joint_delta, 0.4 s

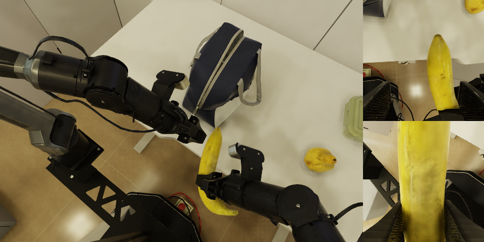R joints 36 79 -38 52 46 -31, 137 -49 124, -9 64 -76, 49 -63 -60, 37. L joints -56 69 -49 0 36 -62, 184 45 190, 33 -51 -80, 0 -84 54, 65. Camera 31 -55 657, 32 25 -91, 62 -78 0

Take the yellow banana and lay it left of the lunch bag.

R495488519560487478494 L484535475508477465499
